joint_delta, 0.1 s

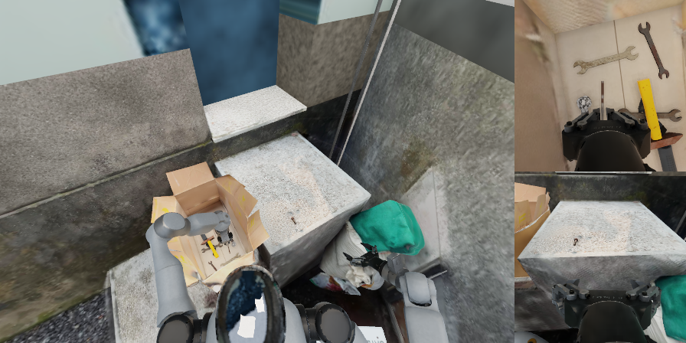R joints -144 49 111 122 54 -31 -48, 296 -464 345, 75 29 -59, 37 -93 1, 102. L joints 152 68 -67 -78 0 -17 39, 500 163 21, 0 -1 -100, -28 96 -1, 13. Camera -75 -17 1319, 67 -3 -74, -7 -100 -2

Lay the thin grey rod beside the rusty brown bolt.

L505502500504501500498499
